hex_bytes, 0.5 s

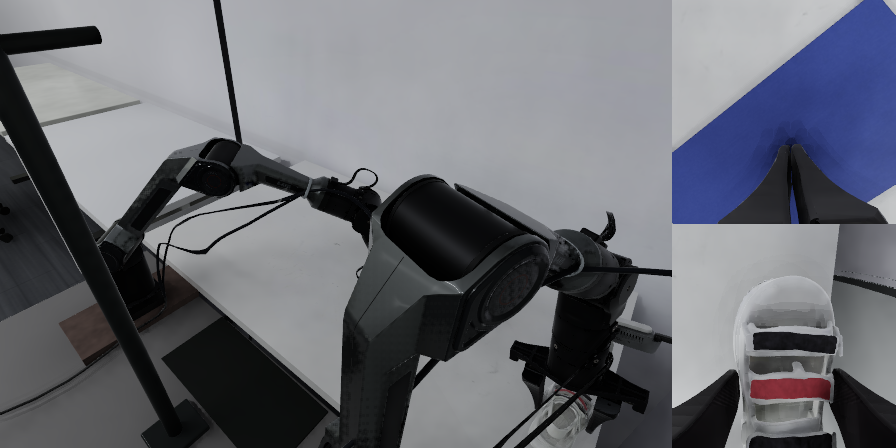R 304 486 262, 14 98 -13, 75 -19 -64, 54. L 141 551 541, 40 92 0, -34 15 -93, 0. Camera 569, 0 57 82, 100 0 0

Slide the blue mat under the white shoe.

800800800800800800D8187C85E81C80E84386CFFF
